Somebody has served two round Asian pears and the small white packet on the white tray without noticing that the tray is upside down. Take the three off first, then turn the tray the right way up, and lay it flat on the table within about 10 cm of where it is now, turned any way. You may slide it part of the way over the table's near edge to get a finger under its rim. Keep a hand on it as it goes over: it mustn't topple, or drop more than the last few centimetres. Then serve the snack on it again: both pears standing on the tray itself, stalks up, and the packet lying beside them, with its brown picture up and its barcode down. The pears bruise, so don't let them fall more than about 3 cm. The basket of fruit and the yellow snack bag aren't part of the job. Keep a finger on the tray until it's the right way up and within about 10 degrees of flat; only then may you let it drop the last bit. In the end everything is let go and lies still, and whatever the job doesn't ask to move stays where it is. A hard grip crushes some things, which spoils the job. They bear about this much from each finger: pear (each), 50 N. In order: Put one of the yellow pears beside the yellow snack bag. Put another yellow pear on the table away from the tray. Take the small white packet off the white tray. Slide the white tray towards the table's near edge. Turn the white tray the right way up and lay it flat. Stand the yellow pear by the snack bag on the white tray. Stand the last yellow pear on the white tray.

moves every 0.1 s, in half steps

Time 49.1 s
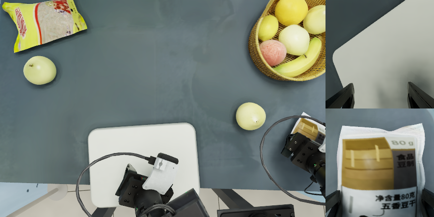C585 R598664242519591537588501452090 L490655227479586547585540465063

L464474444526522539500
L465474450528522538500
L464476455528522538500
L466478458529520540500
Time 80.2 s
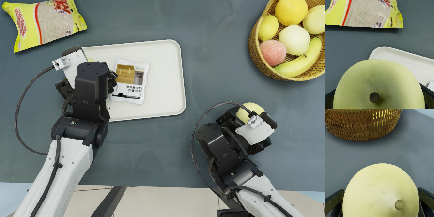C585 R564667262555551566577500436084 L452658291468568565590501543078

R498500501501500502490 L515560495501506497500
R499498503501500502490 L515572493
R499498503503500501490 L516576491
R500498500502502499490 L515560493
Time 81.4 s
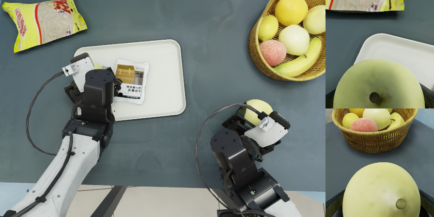C585 R563655263545551573584505445075 L454669291469568567591500542082

R505490496491492491500 L506508495499502498521
R504490498498496495500 L506506489497502499513
R503486501 L505506482494502501500
R502484504 L508488470492500501500
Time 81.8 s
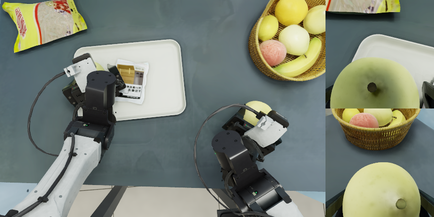C585 R563656262544553572585500448075 L455669291470567568591499541098

R503484503 L512466462494500501500
R503486503 L511440451494498501500
R503490503 L507420442494496501500
R503494501 L500436450495496502500
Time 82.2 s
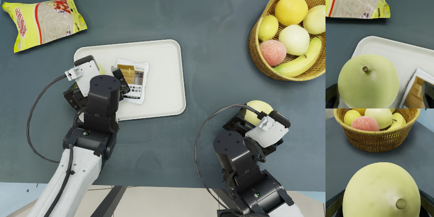C585 R563655263544552573585501448075 L459660288473566570592497538098

R503496501 L486440449491494504500
R501496502 L472444451487492506500
R501496502 L454440457487492506500
R501496502 L447434469492492506500
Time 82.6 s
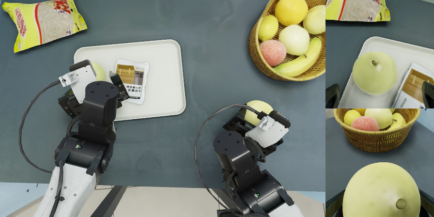C585 R564655263544552573585501448075 L459652283473567569592497539098

L450442481494494505500
L451452484494496505500
L460458485493500503500
L465458485495500502500
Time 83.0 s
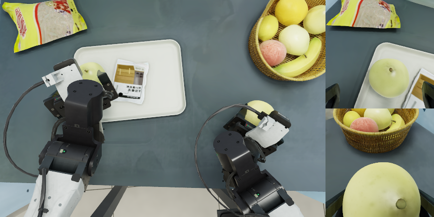C585 R564654263545551573585500448075 L453648282471568568591499541098

L470456487
L475456489
L478462490
L478462490
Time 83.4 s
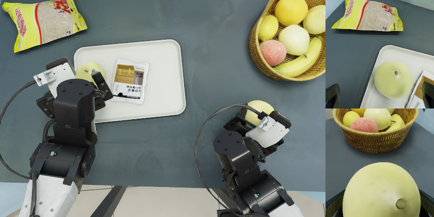C585 R564654263545551573585500447075 L451646282471568567591499541098

L475462489
L475460489
L478460490
L483464490
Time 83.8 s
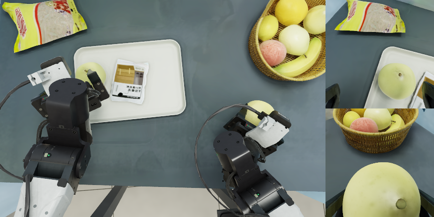C585 R564654263545551573585500447075 L449644282471568567591499541098

L487468490
L487472490
L487470490
L487470490
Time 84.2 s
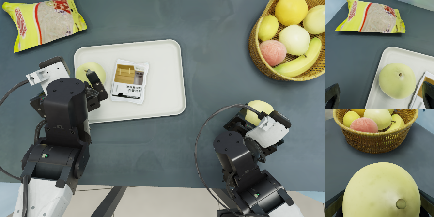C585 R564654263545551573585500447075 L448643282471568567591499541098

L490474491
L494488492
L497504493
L498508495
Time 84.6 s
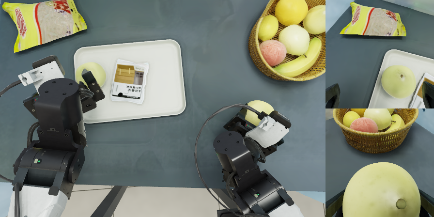C585 R564654263545551573585500447075 L447640281470568567591500541098

L499506498
hold
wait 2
R489494505500496500500
R477490508500492500500
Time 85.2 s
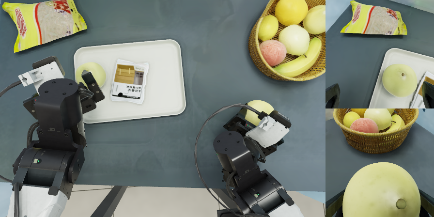C585 R564654263545551574585501448075 L447640280470568567591500541098

R450484516500480500500
R428482521497470499500
R441488515497472497500
R434492519496468500500
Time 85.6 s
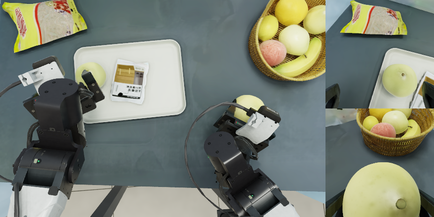C585 R556650266537550578590502456075 L447640280470568567591500541098

R426496520495464498500
R428498519496466500500
R417498524498462501500
R411498527498460501500
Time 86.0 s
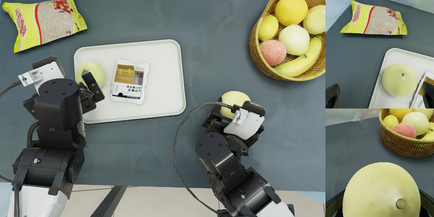C585 R546650268526550582595500469075 L447640280470568567591500541098

R422498522498464501500
R413496526499460503500
R407494526499458503500
R417496524499462503500
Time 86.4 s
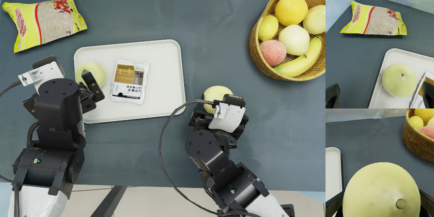C585 R536650272514551585599499484075 L447640281470568567591500541098

R408498524500458504500
R404498525502456504500
R413498521502460504500
R405498523502456505500
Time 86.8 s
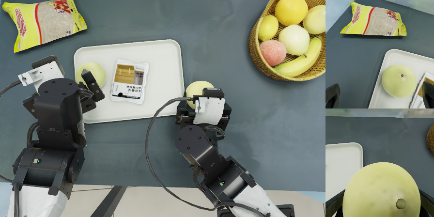C585 R526652275502552585600498499075 L447640281470568567591500541098

R399498523502454505500
R407496522502458505500
R400500521503456507500
R395504520503452507500
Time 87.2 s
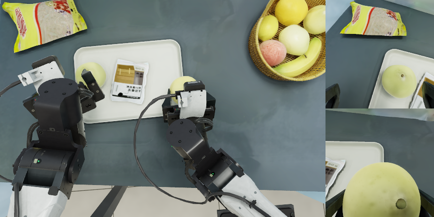C585 R515654279489553584599497514075 L447640281470568567591500541098

R411502518503460507500
R422500511503464507500
R433494508504468509500
R443498506504474509500
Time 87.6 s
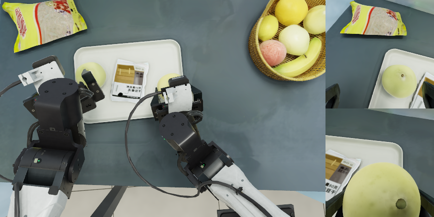C585 R508657281480554582597497525075 L447640281470568567591500541098

R455504503504478509500
R465518500504482509500
R469530499504484509500
R472540497503486507500
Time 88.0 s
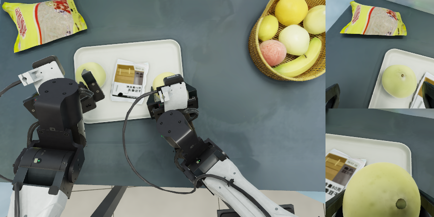C585 R505660282477553582596498528075 L447640281470568567591500541098

R477544493502486505500
R480534489502486505500
R482522488503486507500
R482510488503486507500
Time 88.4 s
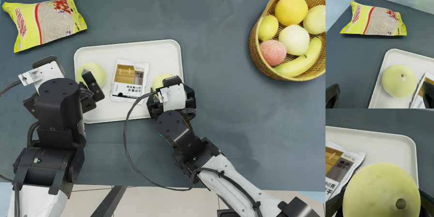C585 R505666282477552582596498528075 L447640281470568567591500541098

R482504488503486507500
R484506488501486506500
R485508485500486504500
R486512484499488503500
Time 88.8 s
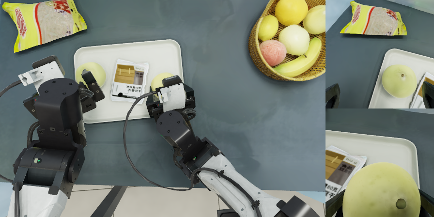C585 R504665283476551583596499529075 L447640281470568567591500541098

R486512484497488503500
R487510486496488502524
R489504490499490503524
R495500489498494501515
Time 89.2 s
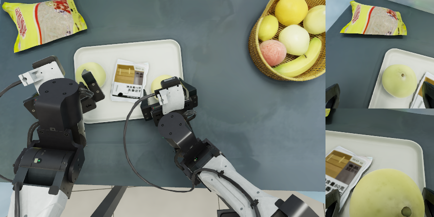C585 R503664282471549582595502533097 L447640281470568567591500541098

R503506483496496495500
R510498474493498494500
R515484465494500496500
R521462453496500495500
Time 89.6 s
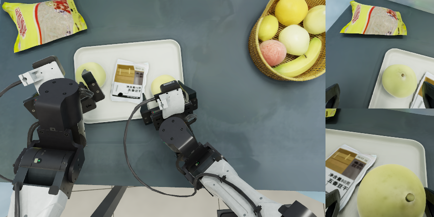C585 R502662279468548582594502535097 L447640281470568567591500541098

R528452446493502494500
R535444445492504492500
R542444446489508490500
R547448453486510489500
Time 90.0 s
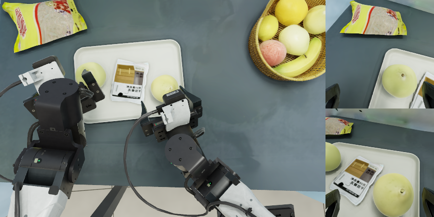C585 R503647272464543583592504538097 L447640281470568567591500541098

R549456458485510485500
R545474469485510485500
R537480479485510487500
R529496487486510489500
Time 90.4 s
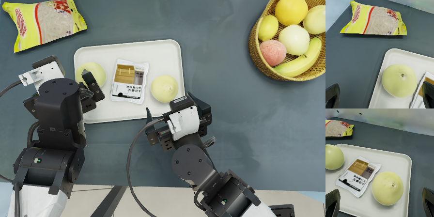C585 R506640268465546582593503538097 L447640281470568567591500541098

R525502491489510490500
R522504495490510491500
R518500496493510494500
R517496499494508496500
